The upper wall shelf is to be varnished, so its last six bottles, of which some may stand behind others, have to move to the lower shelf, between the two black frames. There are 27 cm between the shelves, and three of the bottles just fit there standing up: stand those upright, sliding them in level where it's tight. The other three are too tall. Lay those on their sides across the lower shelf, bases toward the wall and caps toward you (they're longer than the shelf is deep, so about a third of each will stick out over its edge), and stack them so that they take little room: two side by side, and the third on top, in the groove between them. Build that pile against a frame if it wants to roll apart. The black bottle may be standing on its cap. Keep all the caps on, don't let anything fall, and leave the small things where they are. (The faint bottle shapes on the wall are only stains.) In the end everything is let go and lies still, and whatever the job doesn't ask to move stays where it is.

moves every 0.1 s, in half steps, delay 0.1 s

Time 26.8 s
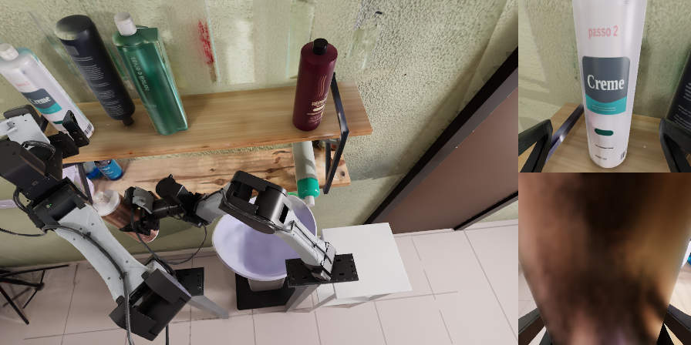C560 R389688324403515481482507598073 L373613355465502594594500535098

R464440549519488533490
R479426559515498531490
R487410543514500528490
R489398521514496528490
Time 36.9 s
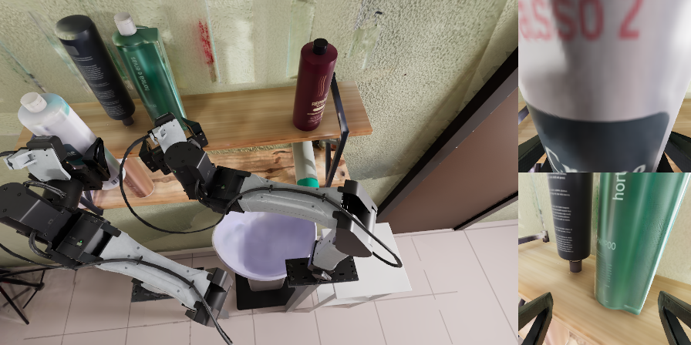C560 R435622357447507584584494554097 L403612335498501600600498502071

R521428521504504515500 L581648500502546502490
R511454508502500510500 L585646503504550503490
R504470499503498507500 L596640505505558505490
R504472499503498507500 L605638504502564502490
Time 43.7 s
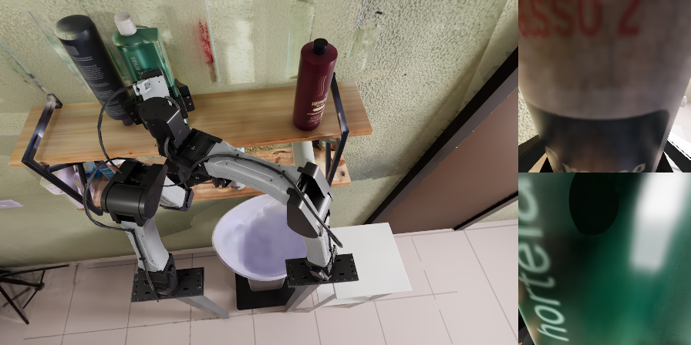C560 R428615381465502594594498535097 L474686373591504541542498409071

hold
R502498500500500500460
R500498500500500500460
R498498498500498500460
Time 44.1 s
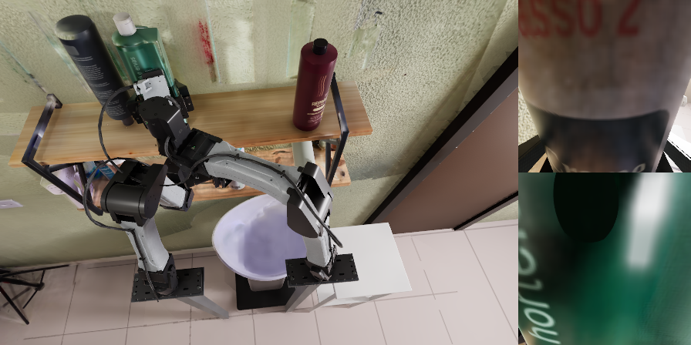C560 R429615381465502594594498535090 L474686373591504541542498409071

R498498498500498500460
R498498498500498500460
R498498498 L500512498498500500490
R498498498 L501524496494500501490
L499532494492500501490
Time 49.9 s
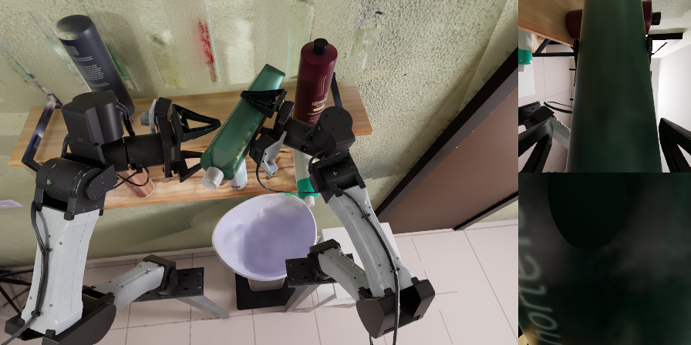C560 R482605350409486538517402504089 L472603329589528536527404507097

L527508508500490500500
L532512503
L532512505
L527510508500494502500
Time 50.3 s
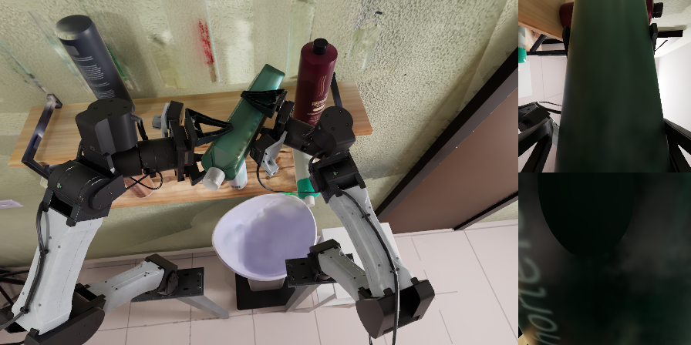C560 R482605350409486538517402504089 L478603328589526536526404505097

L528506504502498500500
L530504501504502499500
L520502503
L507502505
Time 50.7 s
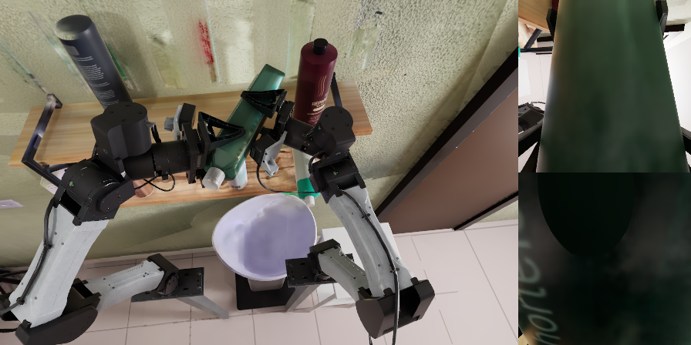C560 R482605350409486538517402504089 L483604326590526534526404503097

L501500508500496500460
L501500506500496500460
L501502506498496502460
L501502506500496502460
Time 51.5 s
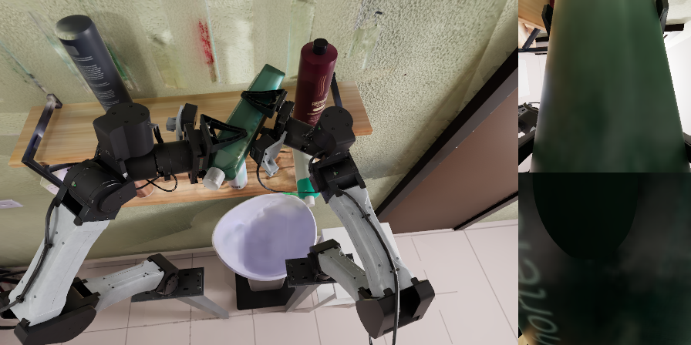C560 R482605350409486538517401504089 L484604326590525535526403503087

L499502506
L499502506
L499502506
L499502506
L499502506
L499502506
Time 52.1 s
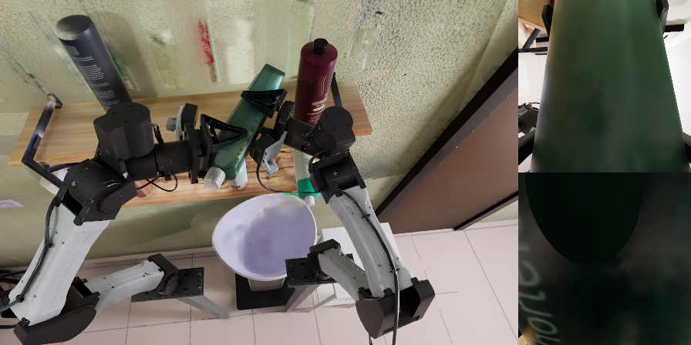C560 R482605350409486539517402504089 L484604327590525535526403503087

L499502504
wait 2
L499502504
hold
R495516503494498497514 L497482495509502495490
R493532509488496496510 L492462489517502493490
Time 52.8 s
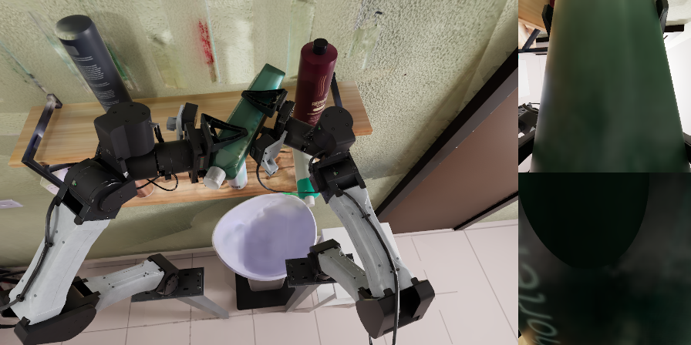C560 R482605351409486539517402504089 L484604327590526535526403503087

R490536511488496496508 L492454485522504491490
R489546508485492494500 L487442480526504488490
R498550488481482493500 L487444478524504488490
R509552469477472494500 L487444480522504487490
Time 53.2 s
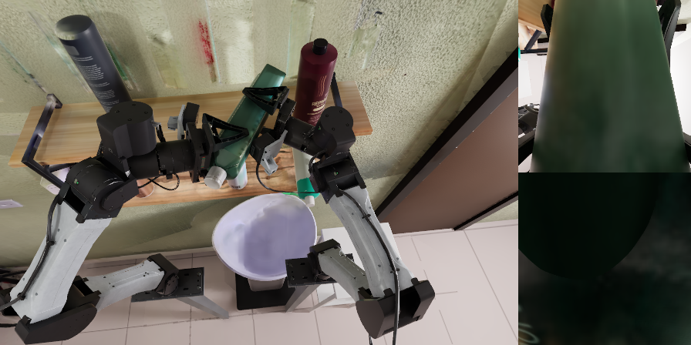C560 R482605351410485541518402504098 L484604327590526535527404503087

R536556451474470496500 L489446480522504489490
R558562438472470496500 L486448486522500489490
R570558452469484501500 L481448493522494489490
R573552473467494507500 L471448502524486490490
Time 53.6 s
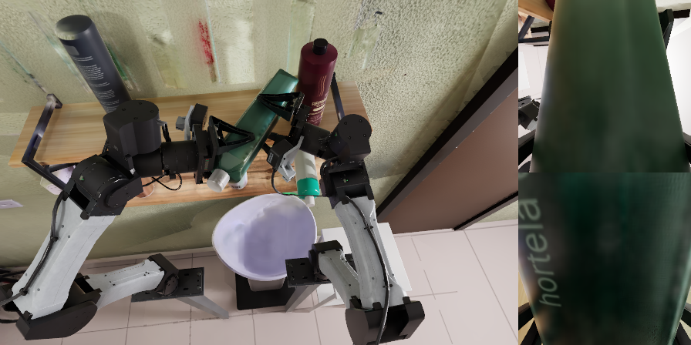C560 R491605346408485537518402506099 L487604325593526527526403501087

R574546507454518525500 L469452505522484491490
R575548540434536544500 L469454501520486491490
R573570574415544564500 L480442483522500487490
R581576604413550576500 L494436461523514483490
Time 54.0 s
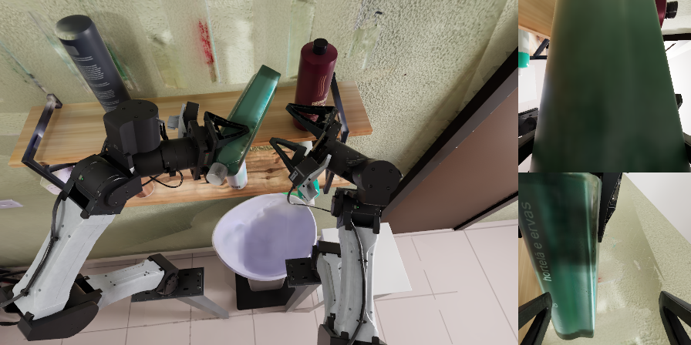C560 R502599336415474547530405502099 L483607331587530540530405506087

R585582615413552580500 L498440451521518485490
R587584615415552580500 L499450453518518489490
R586590609417550580500 L500466464511516494490
R585592602419550578500 L505478479507512495490
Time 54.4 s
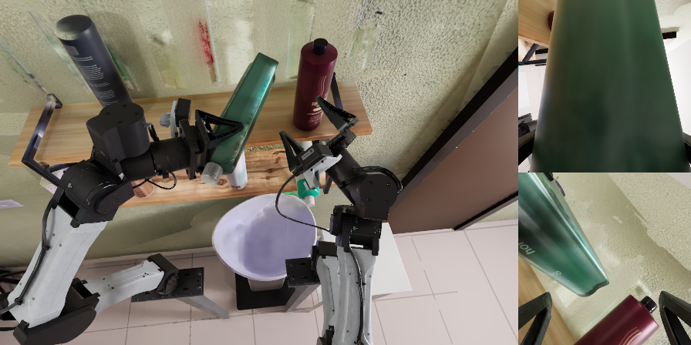C560 R512599341441465572565426518099 L482601328589522540525403498087

R583588592423550577500 L493498491506498503490
R581580579427550576500 L476512500505482509490
R572578572430548572500 L453532476501472518490
R564580569432546570500 L434546453499468522490
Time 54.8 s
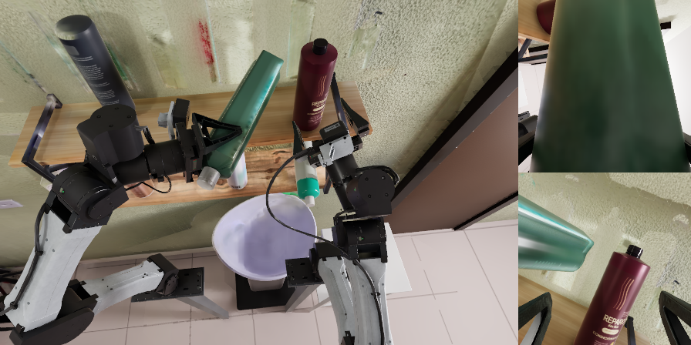C560 R521601346469471591591464520099 L481600324590521538526404494087

R543584574434538559500 L442576428495482534490
R526592579436530545500 L458598419492496539490
R501594583446516520500 L503644452491500557490
R481592584455504501500 L542682492493496572490
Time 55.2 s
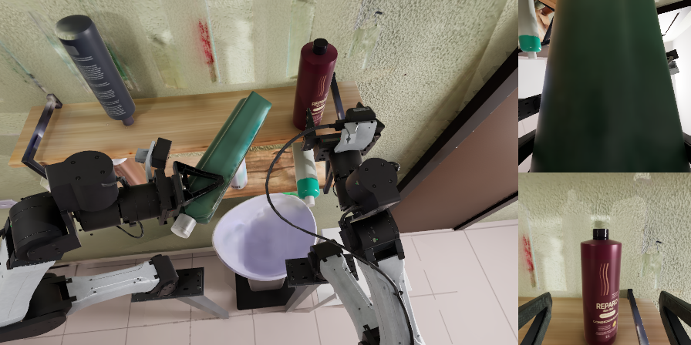C560 R529600349490483598600499510099 L473608303589534531538408491087

R472592573463496492500 L570710555507474586490
R472594562465494489500 L576724587518462594490
R474592553468494487500 L566708611531454590490
R474592551468494487500 L551684625544452582490
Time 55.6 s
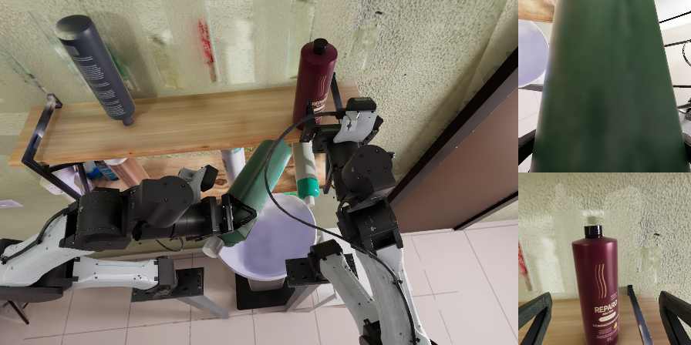C560 R529600352493486599600504508099 L485635303571564528569428490087

R474592551468494487500 L534660633553452575490
R479584545472496487500 L523652639559450574490
R483566532479496491500 L514654642561452576490
R489540517489496494500 L504654644563452577490
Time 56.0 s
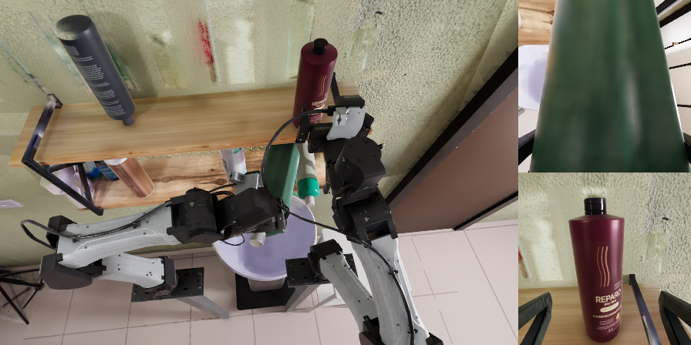C560 R527608357492497600600501508099 L501659317545577546588454490087

R495516505 L494652641558458572490
R498506500 L484648643556460569490
L470624629545466560490
L462602614537470550490
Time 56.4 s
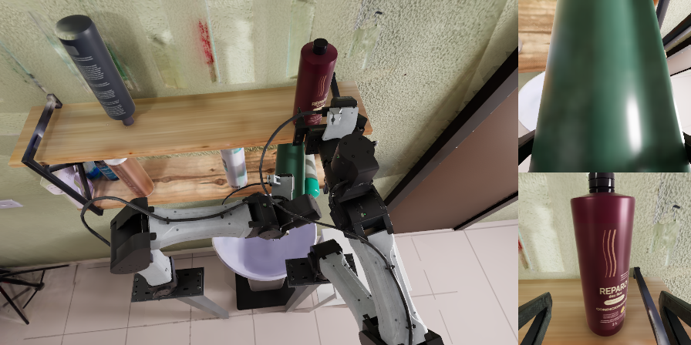C560 R525611359489500599599500511099 L513684333522577560597479492087

L458556599532472531490
L462522591532472517490
L451514569526474516490
L446510548523474520490
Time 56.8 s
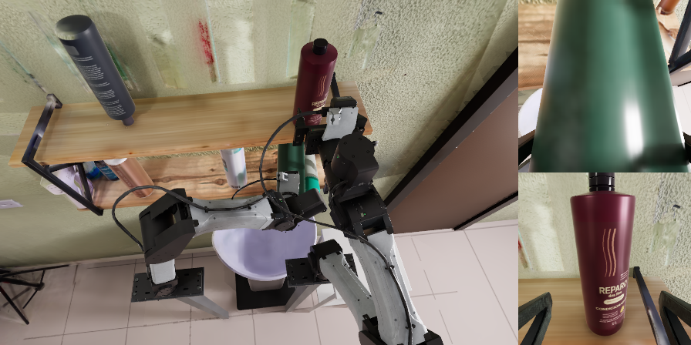C560 R525612359490501599599500510099 L516695344515575565599485494087

L444508534521476521490
L446506532521476521490
L446506532521476521490
L446506532521476521490
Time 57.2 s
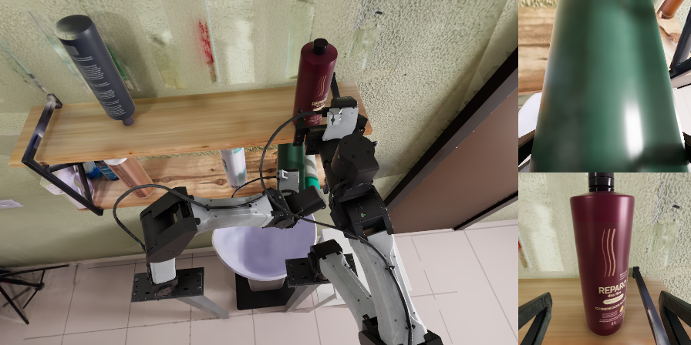C560 R526612359490500599599500510099 L516695345515574565599485495087

L447506530521478520490
L453502527520480515490
L460496524519482511490
L466490521519486509490
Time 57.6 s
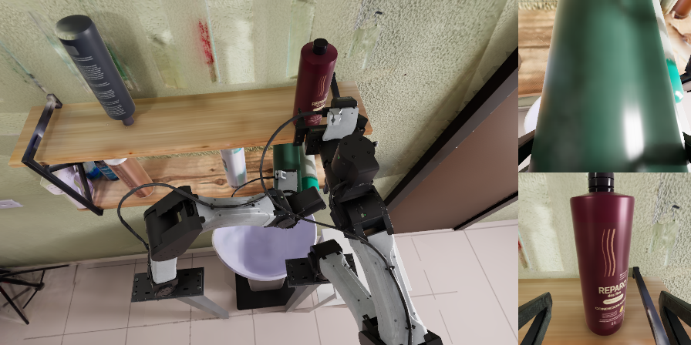C560 R526611358490500599599500510099 L513697347509574567599490498087

L473486518519488507490
L475486514517492509490
L482486513515494506490
L486486510512496504490
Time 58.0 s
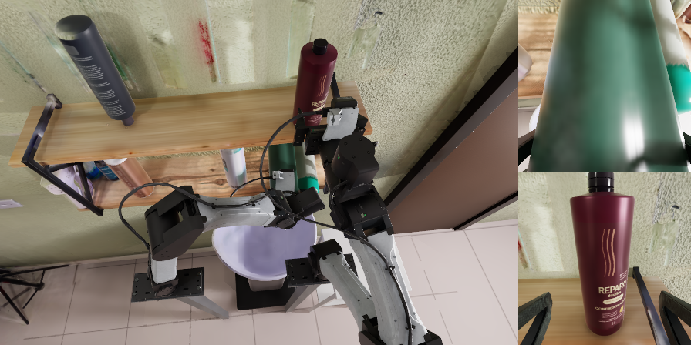C560 R526611358490500599599500510099 L510698348504572569600492502087

L493486507510496504490
L497486506506498501490
L502488502
L502492500
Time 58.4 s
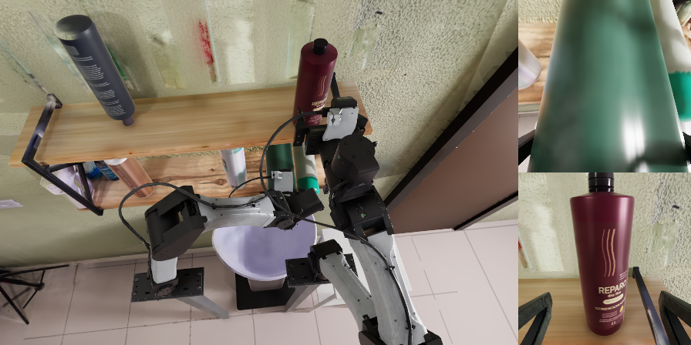C560 R526611358490500599599500510099 L509697349501569572600495504087

L504492499
L504494501
L504494501
L504494501
L504494499
L504494501
L504494501
L504494501
L504494501
R494502513498498500500 L504510501498502500490
R488504526498496500500 L502524500498504502490
R482506552 L505542505
R479504572 L507560509496504501490
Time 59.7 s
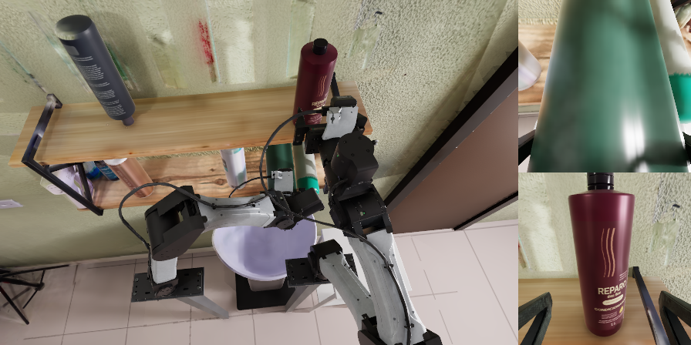C560 R525612360490500599599500510099 L509696350502568573600493504087

R482508578 L500576512495504509490
R484506574 L492590513492504515490
R486496565 L490590513489504517490
R489488559 L494580511490504515490
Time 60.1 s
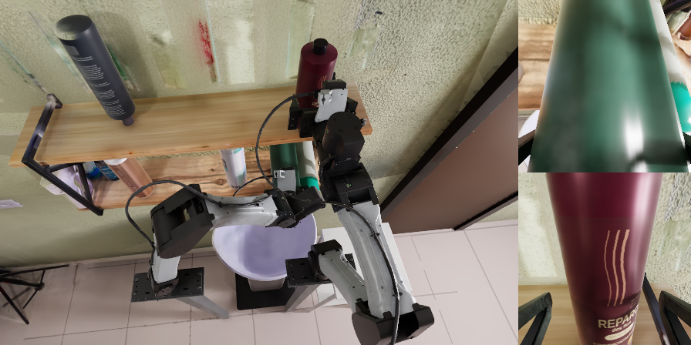C560 R523615373490504599600499510099 L513700353505567574599489504087

R492478549506498501500 L500564510490504511490
R496464540510500502500 L508554511493504509490
R497458522512500502500 L516544513493504505490
R497458508512500502500 L526536516496504501490
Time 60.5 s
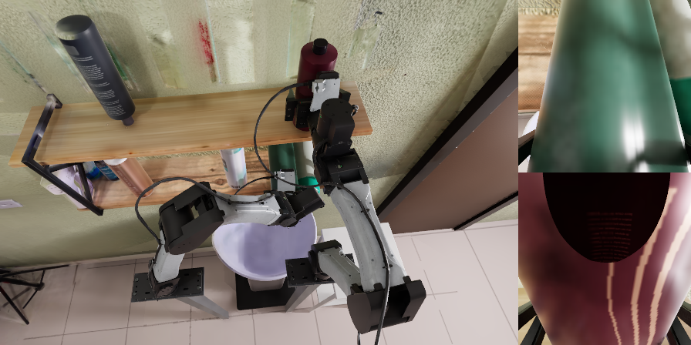C560 R523618382490506599600499510099 L512706355501568573600493504087

R498462502510500502500 L532526517
R498462502510500502500 L534518517
R498462502510498502500 L528524513
R496464501510498502500 L523530510496502501490
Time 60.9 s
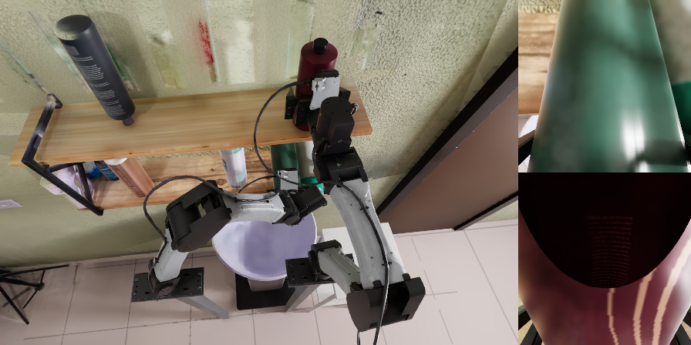C560 R523617383490505599600499510099 L514707357501568573600493504087

R498472500506498501500 L519540507494502501490
R498486500 L517544507494502501490
R498494500 L514538504494502501490
L514530504
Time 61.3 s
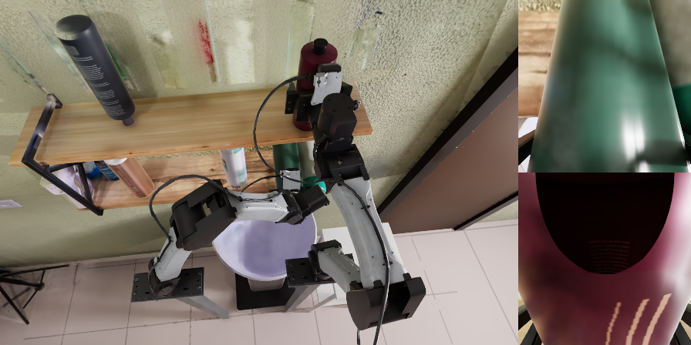C560 R522612383490501600600500510099 L516710357501569573600494505087

L514522504496502497514
L514520504496502497512
L512530500494504499510
L511560481478510499500
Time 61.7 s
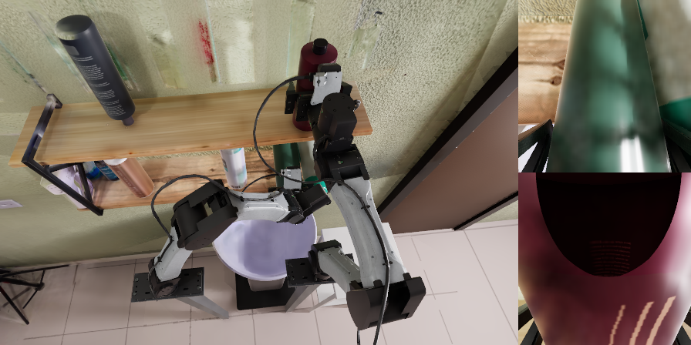C560 R522612383490501599599499510099 L516707360499564577600494506096

L513554472474510496500
L513540468473508494500
L515508458473506492500
L518478446475506492500
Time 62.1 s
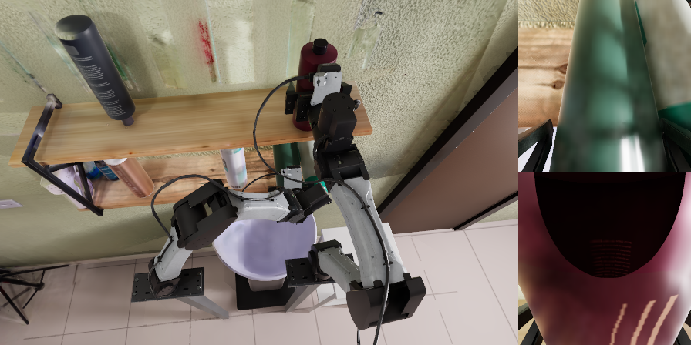C560 R522613383490502599599499510099 L516706360498563577600494507096

L511462429477508494500
L510464412478510499500
L473460415483516507500
L438452430488520514500
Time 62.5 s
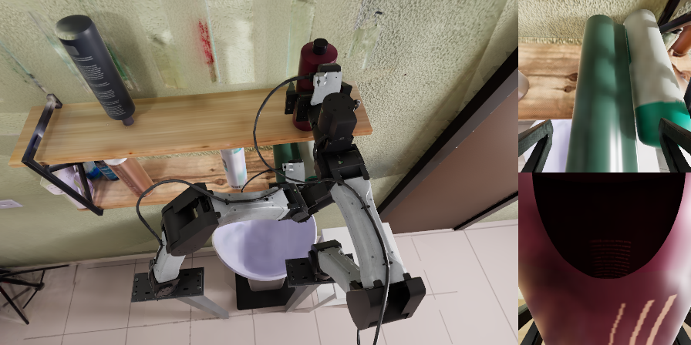C560 R522613383490502599599499510099 L516689354499563578599492507097

L397446449493520517500
L375456460496520526500
L367474469495522530500
L368486477495522534500
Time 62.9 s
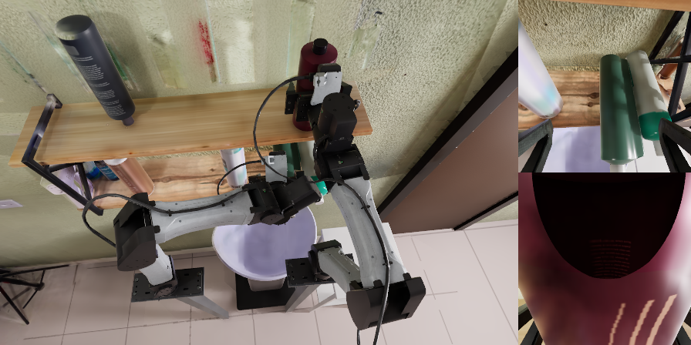C560 R522613383490502599599499510099 L501665350504553585599488503097

L371490484493522533500
L381490485493524531500
L388496489493526533500
L396500492493528533500
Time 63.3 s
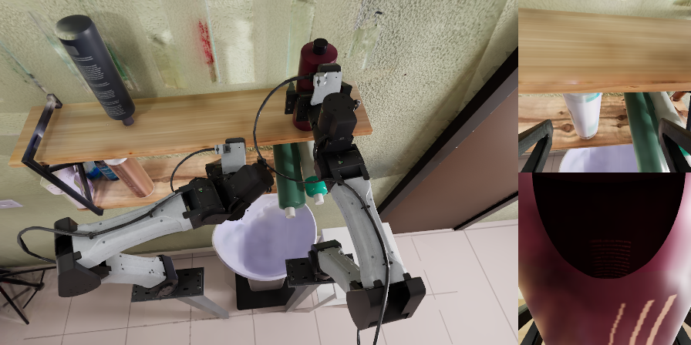C560 R522613383490502599599499510099 L476646350503542591599490502097

L407502498493530533500
L423502502491532531500
L438502509492536527500
L451500517494538525500
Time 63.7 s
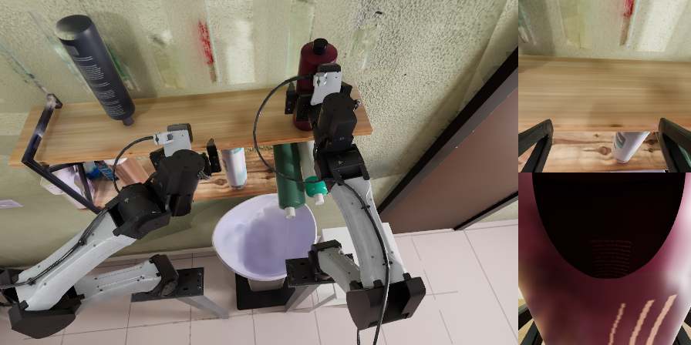C560 R522613383490502599599499510099 L448629350495529596599493507097

L460488522501538522500
L469480528503540519500
L469466532507538517500
L464454535512536514500
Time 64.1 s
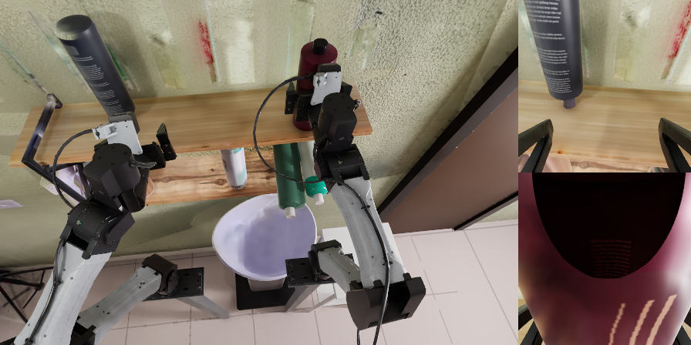C560 R522613383490502599599499510099 L423615349482515597598496519097

L465460541512532514500
L468472552508530513500
L489502569497530508500
L503530585488528502500
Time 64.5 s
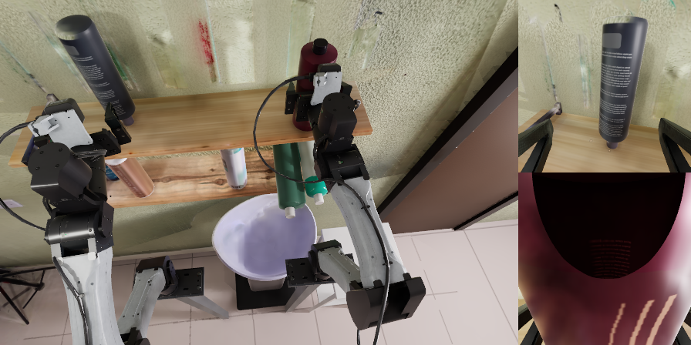C560 R522613383490502599599499510099 L404598347468494595595498532097

L523554585480534499500
L531560572480534499500
L539554559482536499500
L542554553482536499500
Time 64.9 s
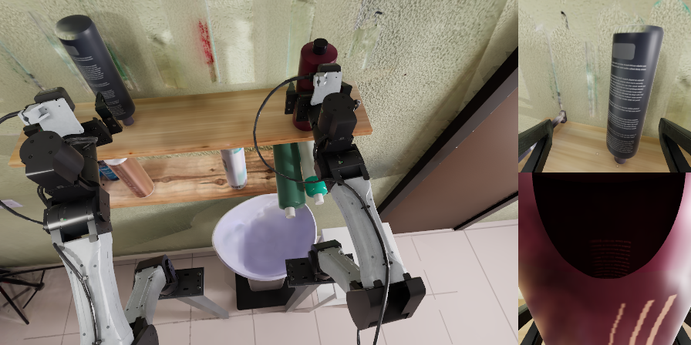C560 R522613383490502599599499510099 L400596351466493594594499534097

L540556553480536499500
L540556553480534499500
L541552549482534497500
L541544539486530498500
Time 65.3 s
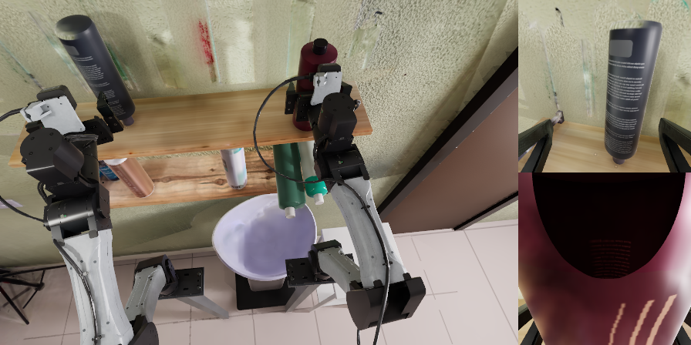C560 R522613383490502599599499510099 L400598354469495595595499531097

L538536526490528498500
L534524515494524499500
L529512511496520499500
L523506506498514500500
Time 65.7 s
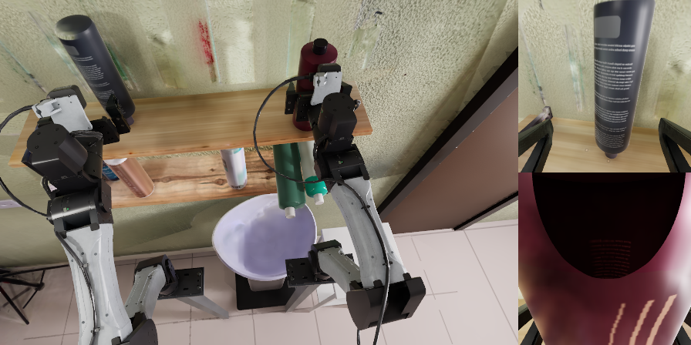C560 R522613383490502599599499510099 L403602357476500597597500524097

L516502504498510500500
L508502503
hold
hold
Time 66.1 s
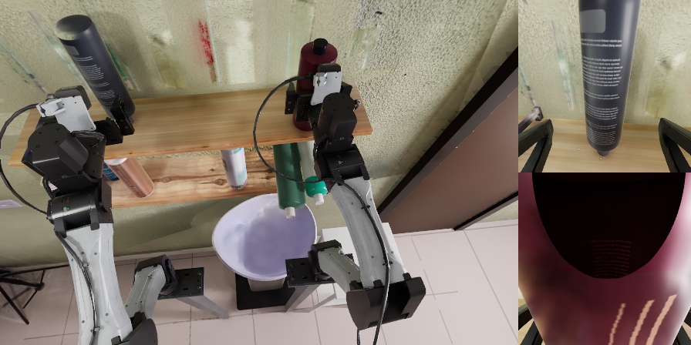C560 R522613383490502599599499510099 L405603358481501598598500519097

hold
L496496497
L496498497
L498496498
L498496498
L498496498
L498496498
L498496498
R500500500500500500460 L498496498
R500500500500500500460 L498496498
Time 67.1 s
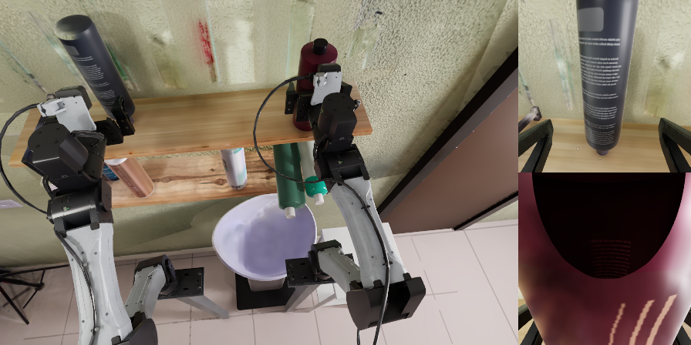C560 R522613383490502599599499510088 L406603358482501598598500518097

R500500500500500500460 L498496498
R498500500500500500460 L498496498
R498500500500500500460 L498496500
R498500500500500500460 L498496498
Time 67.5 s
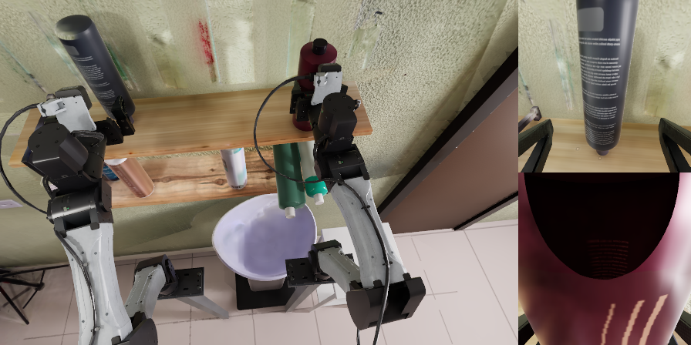C560 R523613383490502600600499510077 L406603358482501598598500518097

L500496500
L500496500
L500496500
L502496500
R503462492508502503490 L500496500
R506424485514502504490
R516386464517506505490
R525350443525510506490
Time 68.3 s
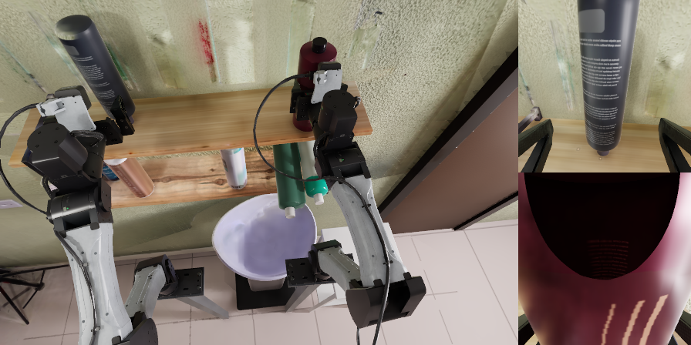C560 R523613383490506599600499510077 L405603358482501598598500518097

R504346410531508509490
R478350381535504511490
R443388360528490514490
R438416353524486516490
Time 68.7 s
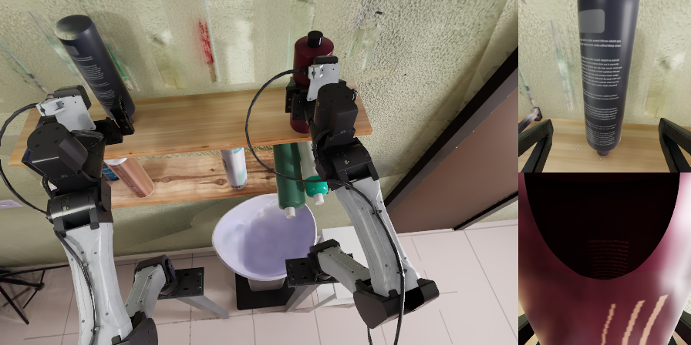C560 R516605374488509599599497512077 L405603358482501598598500518097

R434440362522482518490
R434464376515480519490
R424508403510482516490
R408546429504484511490
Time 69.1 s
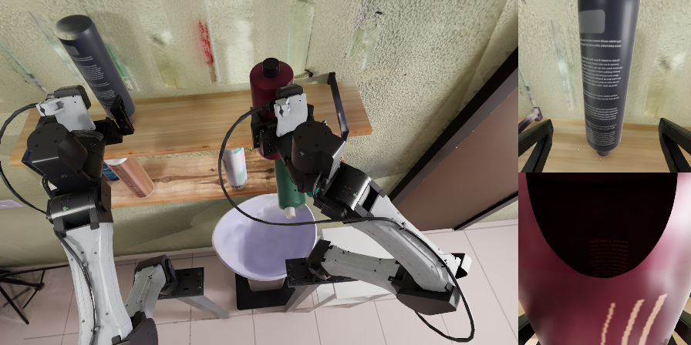C560 R494602350463504593593497537077 L405603358482501598598500518097

R394578453501488506490
R388594468502490502490
R386602478501492504490
R388604480501492504490
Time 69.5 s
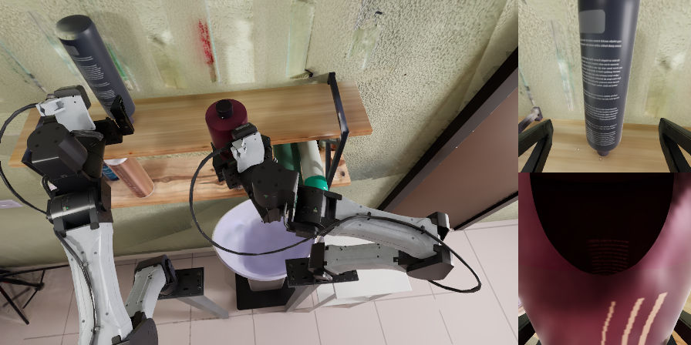C560 R472618341451503587587496549077 L405603358482501598598500518097

R390604481501492506490
R390604481501490506490
R392606479499488506490
R392606479499488506490
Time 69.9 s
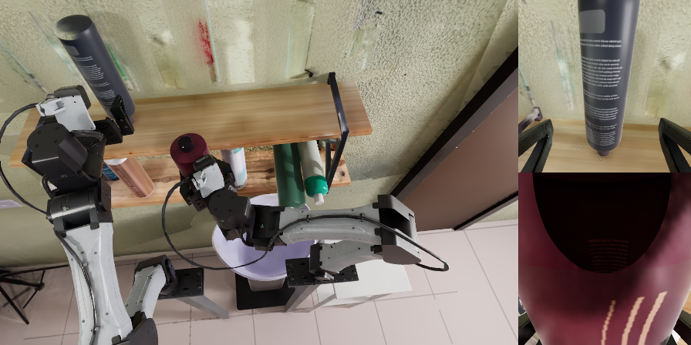C560 R450640338446504584584495554077 L405603358482501598598500518097

R392606477501486506490
R393606475503484507490
R398606480504482503490
R403604487504484501490
